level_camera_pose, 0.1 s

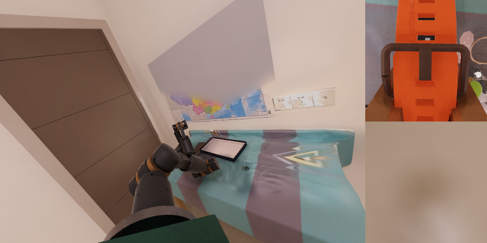R 420 862 -365, 52 84 14, 23 2 -97, 72. L -173 558 777, 0 100 1, 54 -1 84, 12. Base. Head 77 37. Camera 609, -13 31 94, 92 38 0
R605715159552584514523502403072 L457639444500600501554499584012 B500500500 E500500

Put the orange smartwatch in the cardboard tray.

L457638444500600500554500584002 E499500
